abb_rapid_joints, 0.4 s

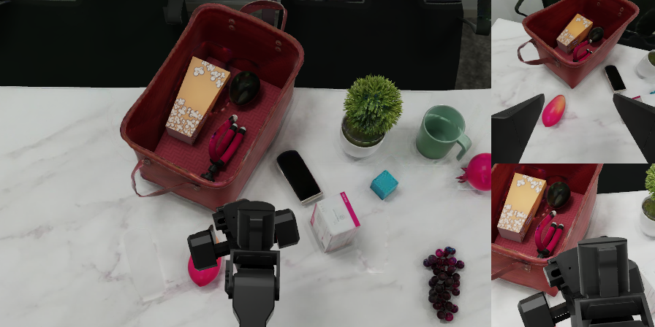R joints -21 80 79 -47 -11 -14, 364 -100 249, 68 -5 -73, -5 -100 2, 86. Camera -27 14 1504, 37 -12 -92, -32 -95 0
MoveAbsJ [-20.6,79.8,78.8,-47.3,-11.3,-13.8], vmax, fine, tool0;
g_MoveTo 86.0;

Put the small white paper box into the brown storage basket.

MoveAbsJ [-36.2,95.2,88.8,-50.5,-18.7,-26.3], vmax, fine, tool0;
